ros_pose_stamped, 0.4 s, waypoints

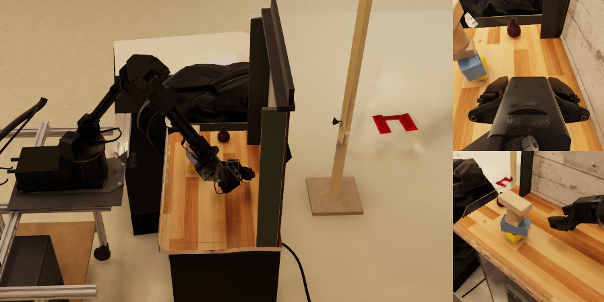R 332 -29 51, 11 82 -57, 99 -14 0, 50. Camera 248 -1024 966, 5 76 -65, 100 -7 0
pose: {position: {x: 0.3319, y: -0.0294, z: 0.0511}, orientation: {x: -0.668, y: -0.582, z: -0.349, w: 0.306}}
gripper: {position: 0.0505}

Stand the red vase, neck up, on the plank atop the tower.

pose: {position: {x: 0.3454, y: 0.0590, z: 0.0547}, orientation: {x: -0.709, y: -0.610, z: -0.273, w: 0.225}}
gripper: {position: 0.0514}
